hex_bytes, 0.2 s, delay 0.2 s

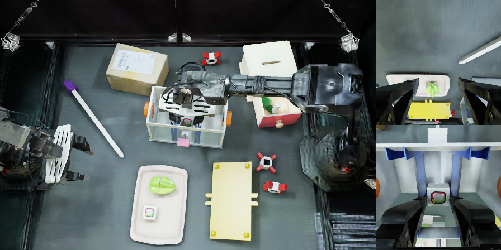R 1 963 399, 0 100 0, 99 0 -13, 37. L -265 944 261, 41 91 -3, 6 0 100, 61. Camera 1066, 0 93 37, 100 0 0

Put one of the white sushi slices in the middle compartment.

8008008008008008002D4800800800800800800000
